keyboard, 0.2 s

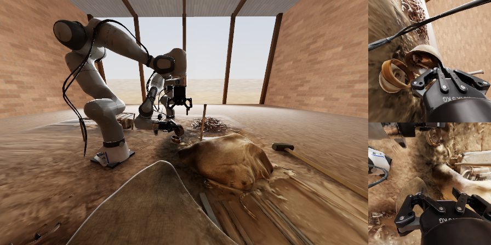R -27 130 615, -1 100 0, 98 1 19, 87. L -51 278 849, 94 16 28, 24 -93 -28, 9. Camera 426, 0 27 96, 100 0 0

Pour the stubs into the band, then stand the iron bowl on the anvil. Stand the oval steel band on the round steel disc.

L> a6 f1 s5 i3 l4 x9
